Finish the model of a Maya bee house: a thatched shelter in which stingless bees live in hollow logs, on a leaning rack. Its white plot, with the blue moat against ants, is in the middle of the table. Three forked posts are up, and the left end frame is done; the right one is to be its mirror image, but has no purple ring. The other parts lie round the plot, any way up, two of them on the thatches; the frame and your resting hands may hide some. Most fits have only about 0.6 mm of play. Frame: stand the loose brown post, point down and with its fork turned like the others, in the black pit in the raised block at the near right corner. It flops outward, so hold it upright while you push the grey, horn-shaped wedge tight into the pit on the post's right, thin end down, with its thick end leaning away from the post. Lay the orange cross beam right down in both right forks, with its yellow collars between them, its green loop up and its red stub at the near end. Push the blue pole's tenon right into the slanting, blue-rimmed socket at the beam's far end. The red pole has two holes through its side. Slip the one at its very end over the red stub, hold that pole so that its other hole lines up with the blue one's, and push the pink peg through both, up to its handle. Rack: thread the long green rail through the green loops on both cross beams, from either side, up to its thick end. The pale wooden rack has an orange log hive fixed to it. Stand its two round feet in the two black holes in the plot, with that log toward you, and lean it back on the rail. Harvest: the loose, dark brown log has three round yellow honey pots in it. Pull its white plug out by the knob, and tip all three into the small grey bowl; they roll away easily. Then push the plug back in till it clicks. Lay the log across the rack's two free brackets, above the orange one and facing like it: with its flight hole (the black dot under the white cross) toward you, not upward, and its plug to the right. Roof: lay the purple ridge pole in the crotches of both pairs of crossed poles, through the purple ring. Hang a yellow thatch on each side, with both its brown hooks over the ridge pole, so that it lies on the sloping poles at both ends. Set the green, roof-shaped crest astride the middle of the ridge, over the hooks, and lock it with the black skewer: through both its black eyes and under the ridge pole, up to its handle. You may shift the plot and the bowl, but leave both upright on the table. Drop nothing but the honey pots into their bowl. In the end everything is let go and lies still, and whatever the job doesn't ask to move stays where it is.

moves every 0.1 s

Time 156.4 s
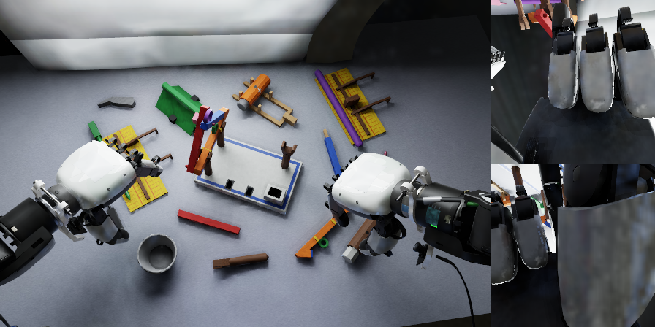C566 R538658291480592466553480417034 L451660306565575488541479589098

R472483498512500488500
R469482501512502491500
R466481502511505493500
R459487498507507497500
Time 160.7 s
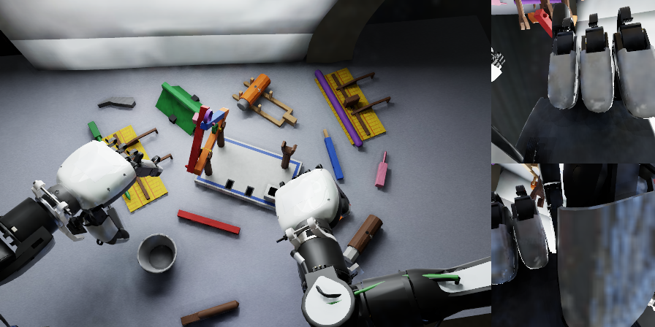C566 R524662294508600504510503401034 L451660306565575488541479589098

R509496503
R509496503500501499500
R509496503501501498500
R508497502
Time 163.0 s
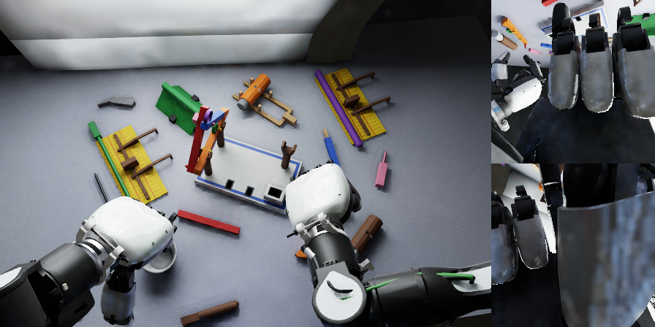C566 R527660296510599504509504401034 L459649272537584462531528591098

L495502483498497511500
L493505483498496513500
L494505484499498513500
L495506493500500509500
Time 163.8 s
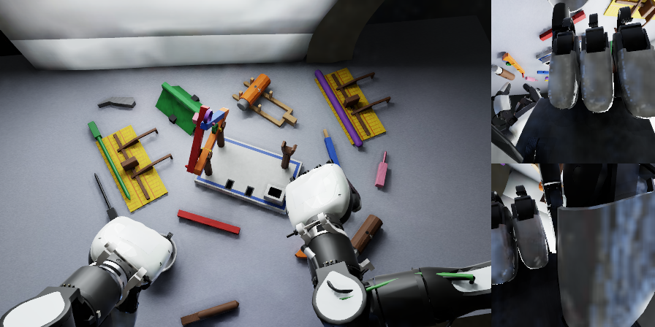C566 R527660296510599504509504401034 L454653266521590461518535592098

L495506502500500504500
L494506502501499504500
L495505502500499503500
L496503501
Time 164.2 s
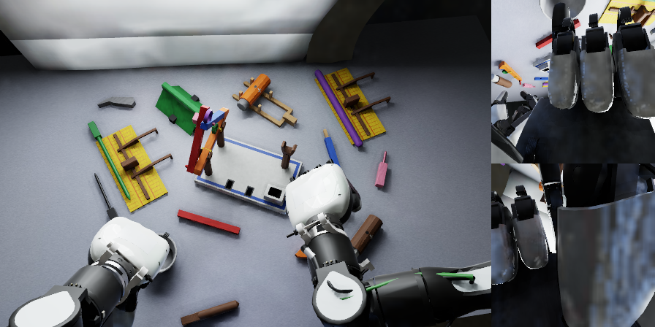C566 R527660296510599504509504401034 L452655267517591462515536592098

hold
hold
hold
R490503492499499502500 L497499490501495498500
R479505483498497504500 L495497481501489496500
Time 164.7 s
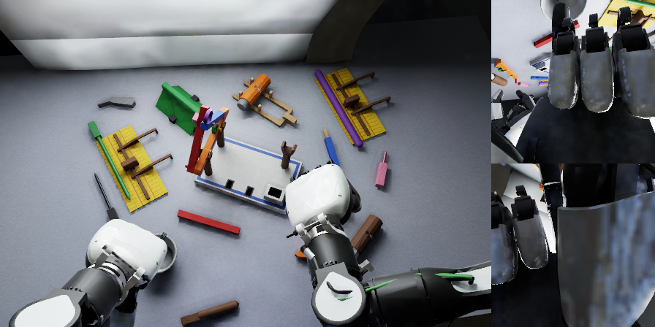C566 R526660295508600505509504400034 L452655265523590463510536593098

R471505477498495506500 L490499477500490498500
R466506474497494507500 L489501478498490499500
R470506477498495506500 L490502481498492500500
R470505477498495506500 L492506485497492499500
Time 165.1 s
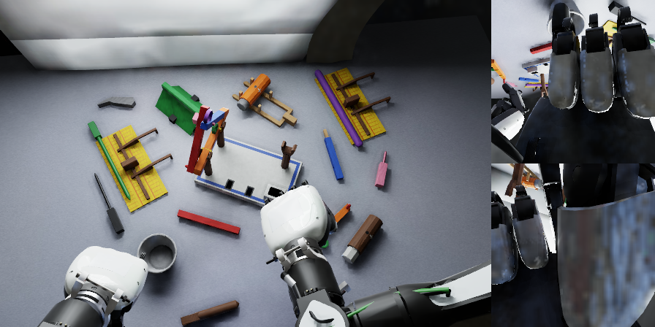C566 R515662287499600502515502401034 L449656256533588465497538592098

R468505475497494507500 L492509487496492499500
R469505476497494506500 L493510489496493499500
R469505476498495506500 L493508493497496500500
R468505475498495507500 L493507494497498500500
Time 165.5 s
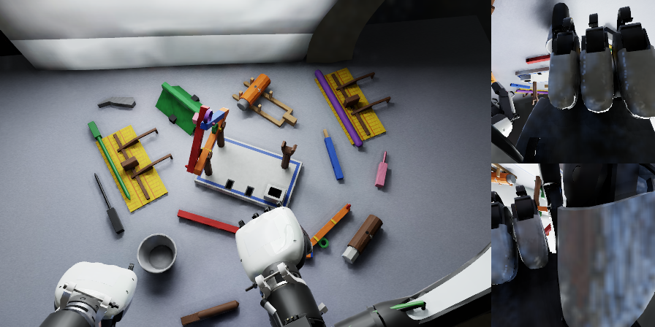C566 R505664278491600499520501402034 L447659252538585464489543590098

R470505477498495506500 L495506495497498499500
R471506476497495506500 L496503497
R472505478498496506500
R475505480498496505500
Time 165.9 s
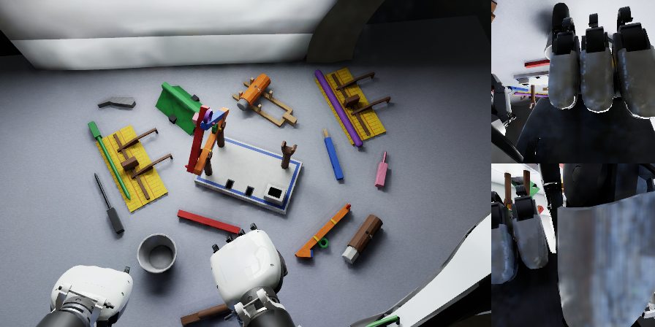C566 R495665270483598496526500403034 L446660251539584462488545588098

R483503486498497503500
R487505489499498502500
R488506491499498503500
R489507491499499502500
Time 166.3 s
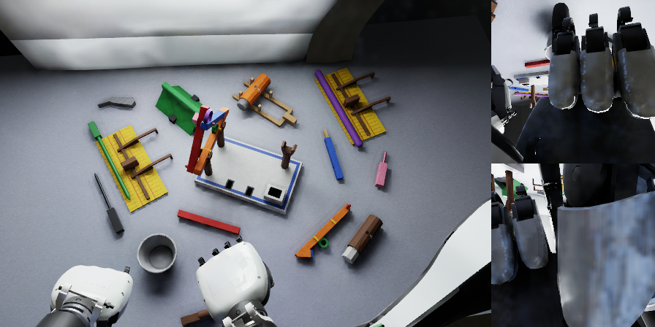C566 R490667266480598494529500404034 L446660251539584462488545588098

R491506492499499502500
R492504494
R495506497
R497508498
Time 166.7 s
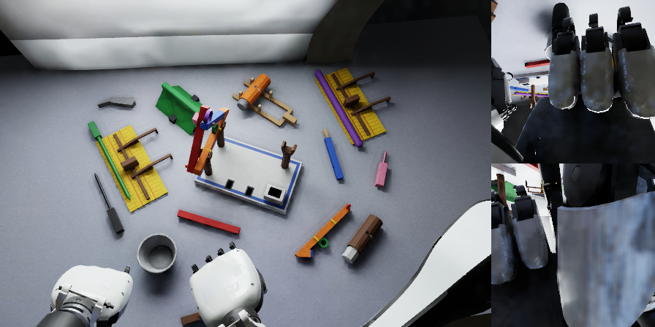C566 R487669264478597493529500404034 L446660251539584462488545588098

R498509499
R499509498
R499506499
R499503499
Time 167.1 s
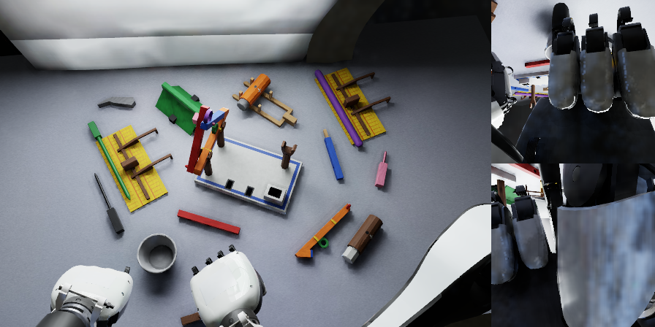C566 R487671264479597493529500404034 L446660251539584462488545588098

hold
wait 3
R499507501500499500500
R498514501
R499519500
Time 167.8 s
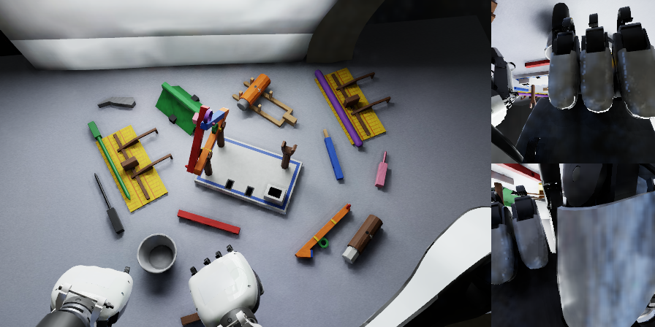C566 R486674264478597494530500405034 L446660251539584462488545588098

R500520500499499499500
R500513500
R500507500
R501504499500500500469
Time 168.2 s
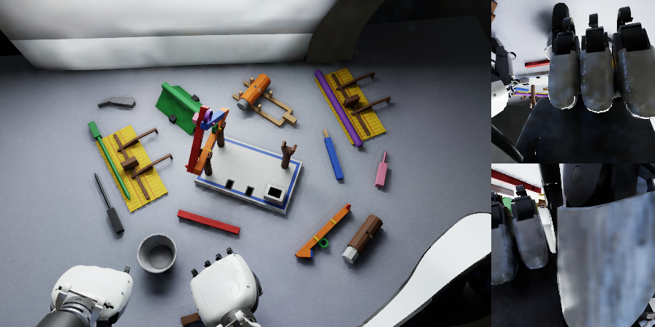C566 R486679264479597493531500405027 L446660251539584462488545588098

R503504499500500500469
R505505498500500500483
R505505498500500500495
R506507497499501499495
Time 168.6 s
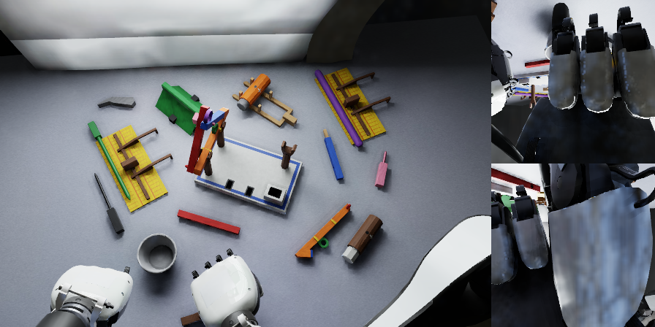C566 R486679264477597494532502405010 L446660251539584462488545588098

R507508496499501499495
R506508496
R506507496498501498495
R502498500497501498495
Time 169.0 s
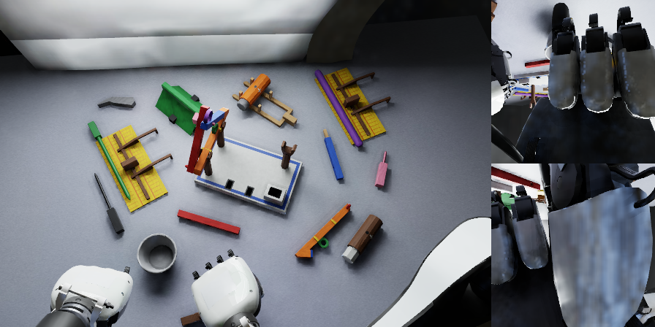C566 R486679264476597495531503405010 L446660251539584462488545588098

R498490503497500498495
R498482503
R498476503
R498482502
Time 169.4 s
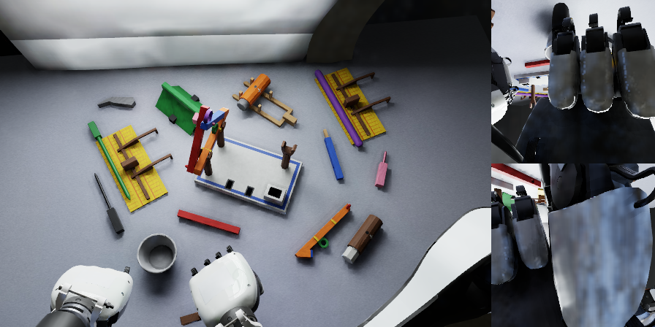C566 R486674264479597492531499405010 L446660251539584462488545588098

R499491502
R500498501
hold
hold
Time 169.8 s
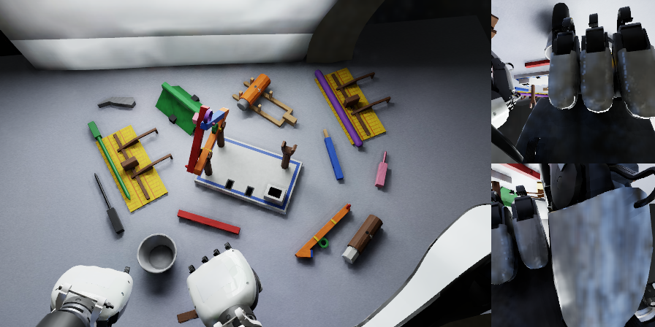C566 R486673265478597493531500405010 L446660251539584462488545588098

hold
R500505499
R499510497
R499512497
R499512498
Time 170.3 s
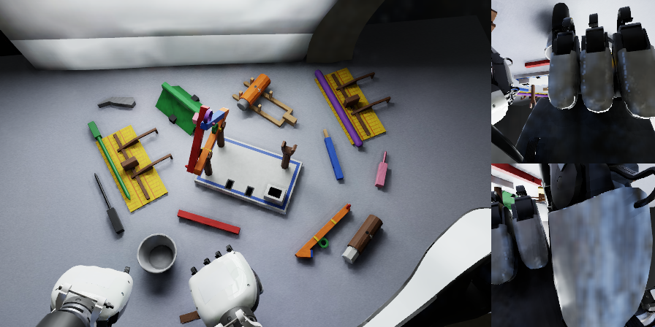C566 R486675265479597493531500405010 L446660251539584462488545588098

R499510499
R499510500
R499507500500500500521
R499503500500500500521
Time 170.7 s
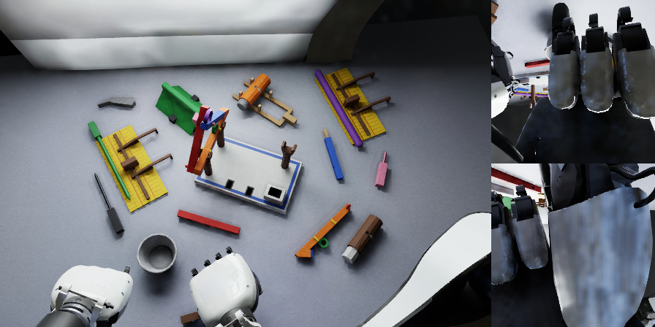C566 R486678265479597493531500405012 L446660251539584462488545588098

R499501500500499501515
R499500500500499501509
R500501499500500500506
R500500500500500500505
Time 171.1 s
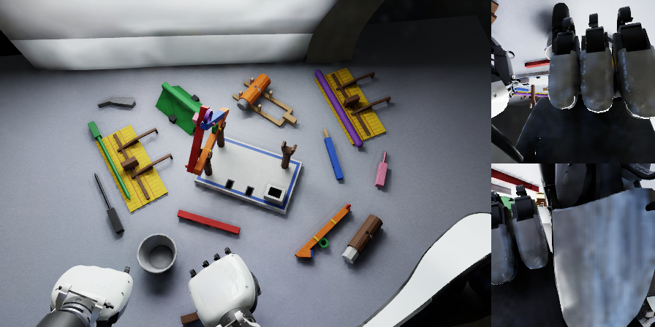C566 R486679264478597493532500405019 L446660251539584462488545588098

R500500500500500500505
hold
R501502499
R502504498
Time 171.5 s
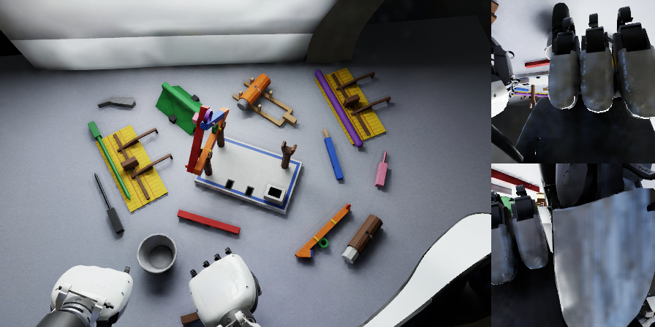C566 R486679264478597493532500405019 L446660251539584462488545588098

R503505497
R503505498
R503505498
R503506498
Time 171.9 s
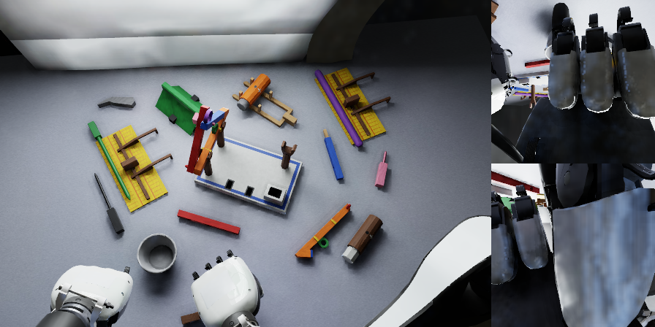C566 R487680264477597494532501405020 L446660251539584462488545588098

R504508497
R505509496
R505509497498501499478
R505509497497501498478
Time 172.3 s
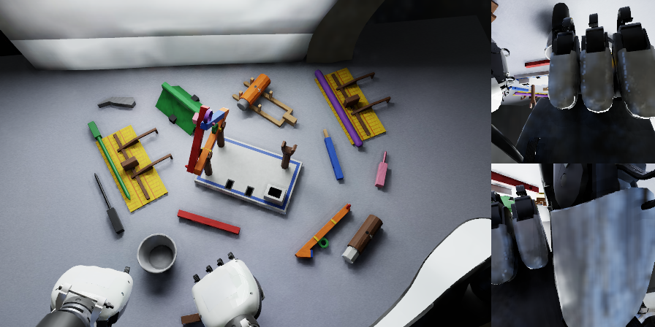C566 R487680263476597494532502405014 L446660251539584462488545588098

R504508499498501498490
R503508499498500499492
R504508500498500499492
R503508499498500499492
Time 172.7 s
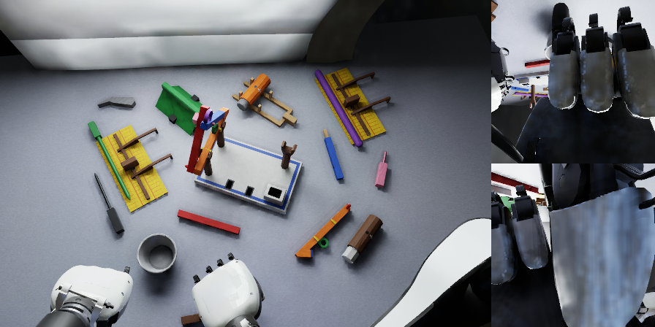C566 R487680263476597494532502405013 L446660251539584462488545588098

R500496504499501498492
R497485509
R497477508
R498474506
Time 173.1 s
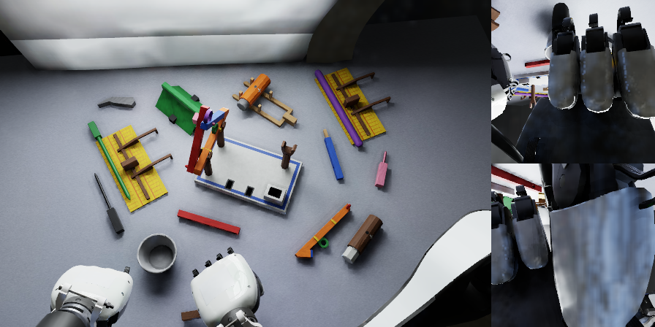C566 R487676264479598492531499405013 L446660251539584462488545588098

R498482503
R499492501
R500498501
hold
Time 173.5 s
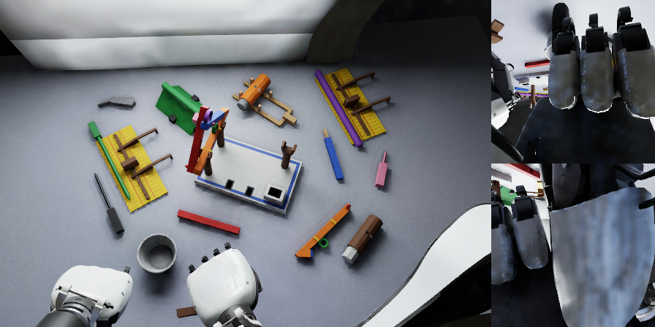C566 R486672265478597493531500405013 L446660251539584462488545588098

hold
hold
R509493507497500504492 L513496508503498496460
R518486514494501507492 L525492515506496492460
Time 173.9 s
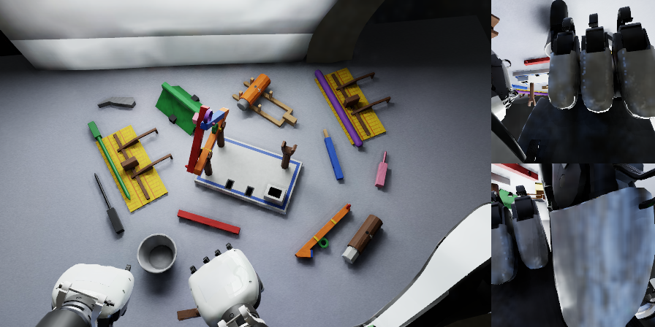C566 R487672264475596488532496405013 L448659253542584465488543589079

R519488516497502504492 L520494512505497494460
R522486522498502504492 L522496510504497493460
R523484519495501507492 L528495514505496491473
R527481522494501508492 L534494518507496490486
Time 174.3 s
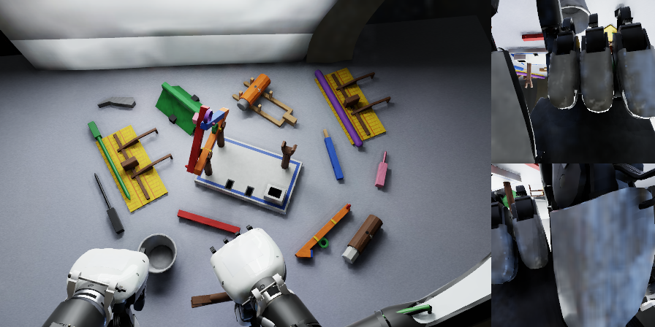C566 R493666270466592480533492406013 L457657259552582475487537592033

R530482525496503506492 L534493518507496490500
R528484523497504506492 L534493518507497490500
R525484520496503506492 L534493519507497490500
R518490513498502503492 L522496511504499494500
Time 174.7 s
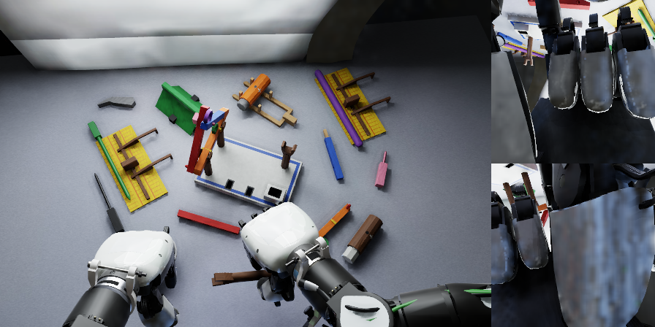C566 R501661276459588476531488406013 L469654267563576485486530594031

R513492512500502502492 L522495511504499494500
R510494510499502502492 L526493515506497491500
R508494508498501503492 L529492517507497491500
R507495507 L521495510504499494500
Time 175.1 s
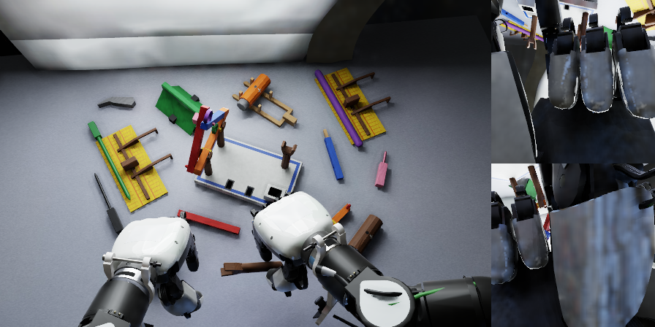C566 R504659279456586474530487406013 L477652272571570493485525596031

R505497505 L518496508503499494500
R502499502 L516496508503499495500
L515496508504499496500
L514496506503500496500
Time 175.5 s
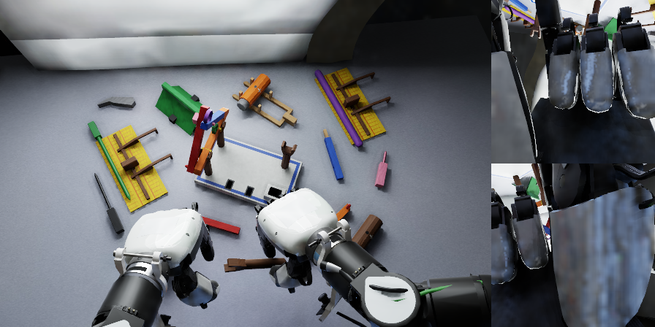C566 R505658280455586475529487405013 L483650275576565498484521596031

L511498504502500497500
L508498504501499497500
L508499503501499498500
L508499503502500498500
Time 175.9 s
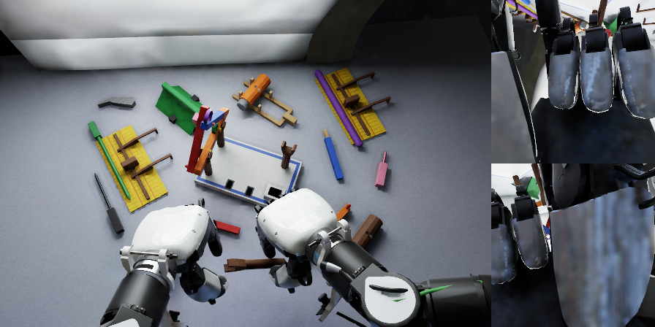C566 R505658280455586475529487405013 L486649277578563500484520597031

L509500503502500497500
L507501502
L504501501
L502500500
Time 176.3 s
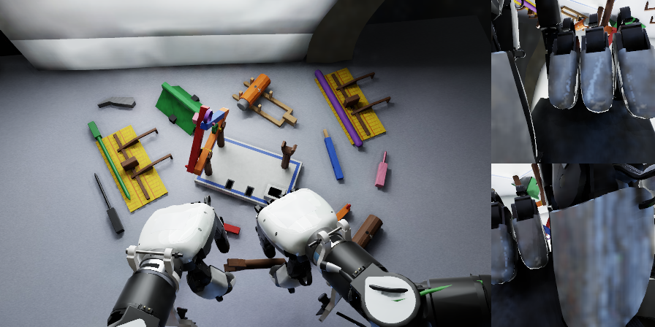C566 R505658280455586475529487405013 L488649278579561501484519597031

hold
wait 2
L504504500500500499500
L508507499
L507506499
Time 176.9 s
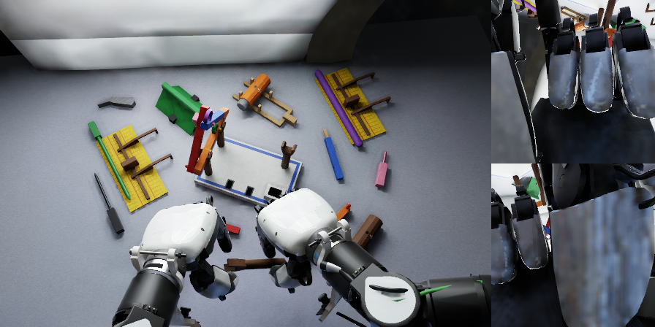C566 R505658280455586475529487405013 L489651278580561501484519597031

L507505498
L506505499
L506506499
L505504499
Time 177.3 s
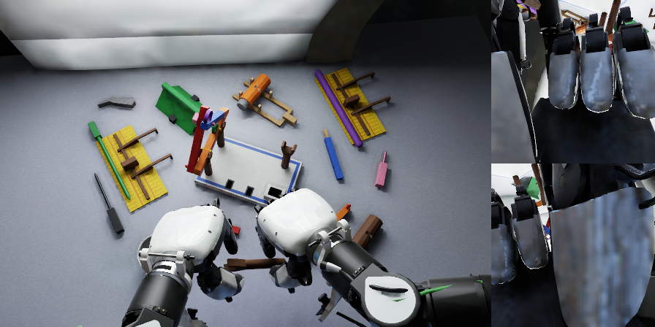C566 R505658280455586475529487405013 L491652278580560501484519597031

L505504499
L506504500
L507505500
L505503499
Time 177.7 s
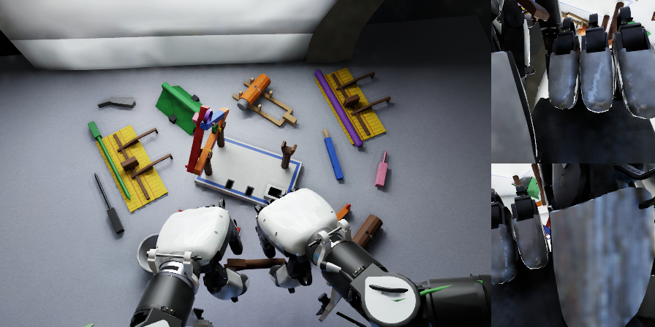C566 R505658280455586475529487405013 L493654278580560501484519597031

L502502499
L501501500500500500470
L501500500500500500470
L500500500500500499483
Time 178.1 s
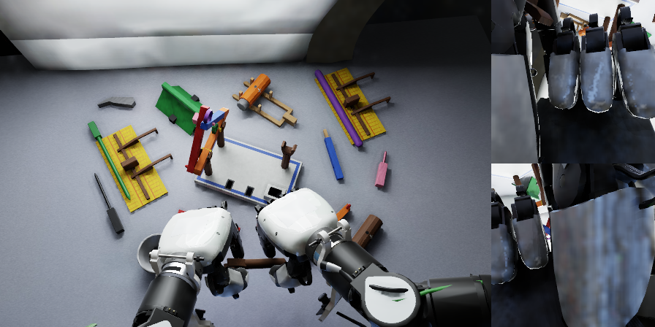C566 R505658280455586475529487405013 L493654278580560501485519597012

L500500500500500499492
L500500500500500500492
L500500500500500500492
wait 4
R500500500500500500518
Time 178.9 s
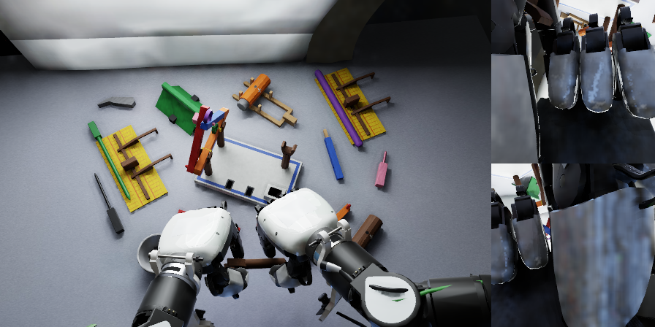C566 R505658280455586475529487405013 L493654278580560501484519597012

R500500500500500500518
R500500500500500500514
R500500500500500500508
R500500500500500500506
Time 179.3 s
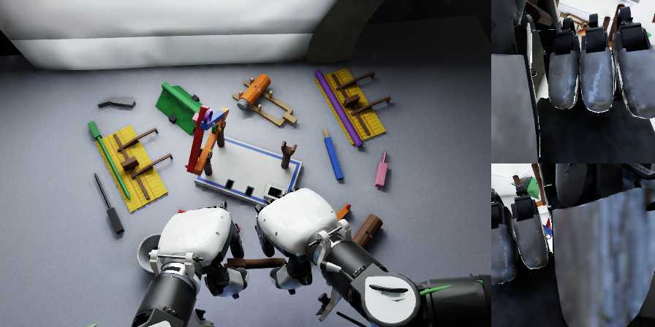C566 R505658280455586475529487405019 L493654278580560501484519597012

R500500500500500500505
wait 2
R503493502
R507486503500499500500
R511483506 L504495505502502507492
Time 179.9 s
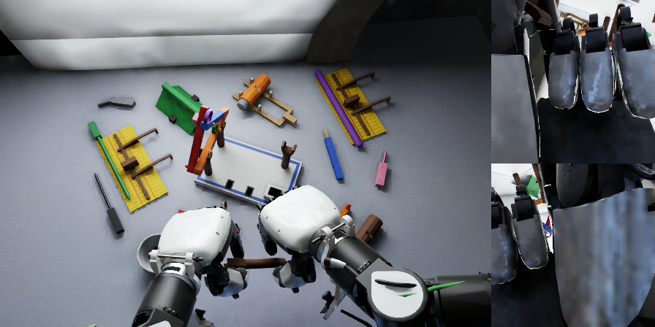C566 R507655280456586474530487406020 L493654278578562501485518597012

R514483508501501500500 L509490511504504513492
R524493510499504497500 L515488513504505514492
R533502513498506496500 L515492510503507515492
R524504510499505497500 L511497504500504508492
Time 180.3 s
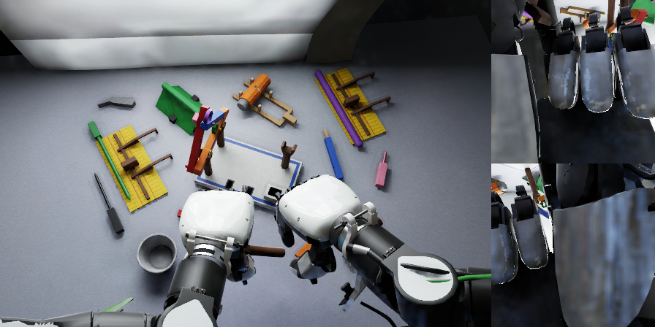C566 R514653283457586474527485405020 L496651283563577499490510599012

R528506510499506496500 L510498503500503506492
R533508511498506495500 L506499506502504510492
R537510511497507495500 L508498508503504511492
R540510515498508494500 L510497508502504510492
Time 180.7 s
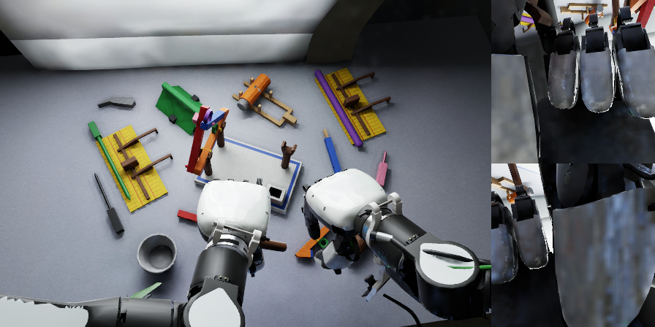C566 R525656287460588474520481404020 L497650286551586498494506600012

R541510514498507494500 L510498507502504510492
R540510513498507495500 L509498508502504511492
R528507509499505496500 L507499504501503507492
R529507509498506496500 L508499504501503506492
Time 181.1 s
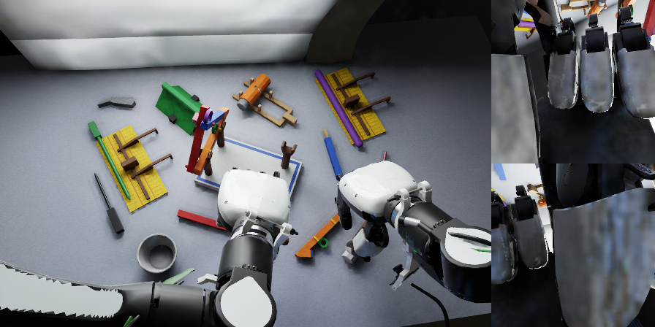C566 R537659291463590475511477403020 L499650289540592498498503600012

R532508509498506496500 L506499506502504509492
R538509511497506495500 L508498509503504511492
R529506509499505495500 L508498505502503507492
R528506510499506496500 L509498504501503506492
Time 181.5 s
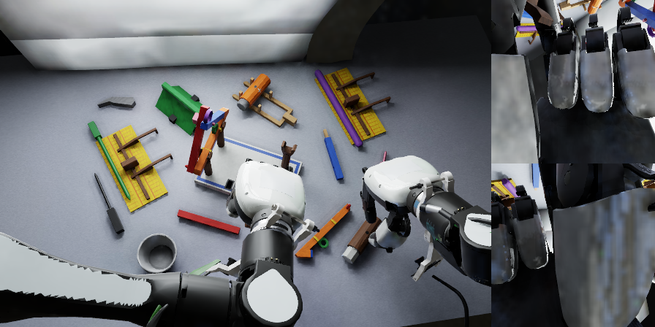C566 R548662295467591475503475403020 L501649292527596499503500600012

R532508509498506496500 L507498506502504510492
R537509510497506495500 L508497509503504511492
R528506508499505496500 L509498505502503506492
R527506509499505496500 L510497506502503508492
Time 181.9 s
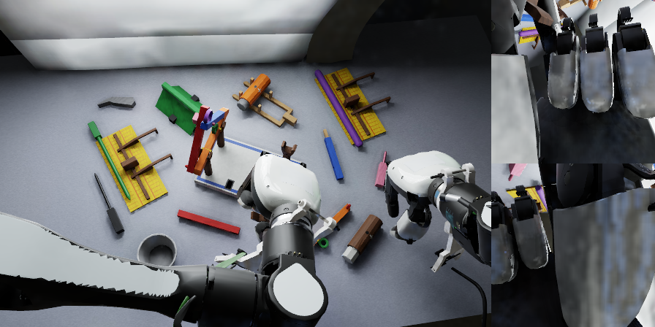C566 R559665298469592475495472404020 L503648294514599500508498600012

R531508509498505495500 L509497510503505513492
R528507508498505496500 L510497509503504510492
R517504506499503498500 L513499508503505511492
R506501502 L512500510503506516492
